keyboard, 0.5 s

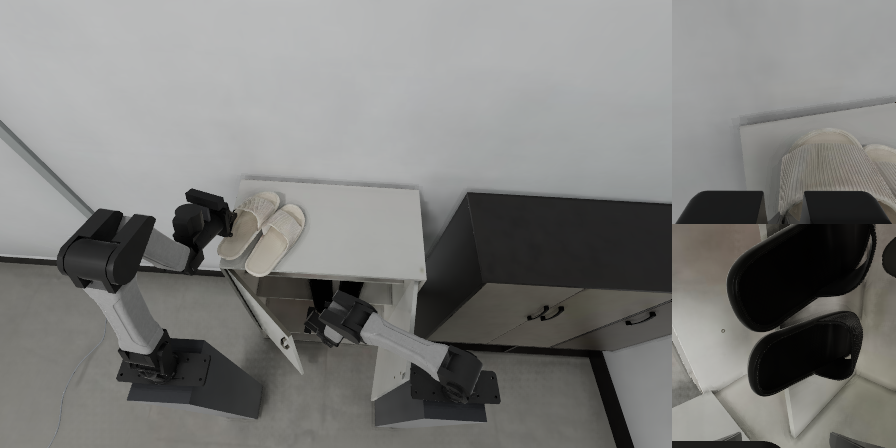R 82 1302 389, 18 73 66, 16 -69 71, 74. L -278 855 544, 32 34 88, 94 -5 -33, 2. Camera 908, 2 85 52, 100 -2 0

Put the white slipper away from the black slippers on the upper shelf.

R> r1 L> x2
